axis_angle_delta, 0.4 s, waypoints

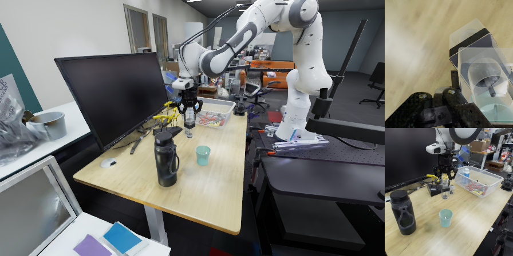R 583 182 198, 0 -2 -100, -94 -33 1, 47. Camera 452 903 531, 14 -87 -47, -99 -16 0

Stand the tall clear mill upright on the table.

position: -7.5 -1.4 -2.8; rotation: 0.59 -0.16 -0.79 1.7; gripper: 0.7
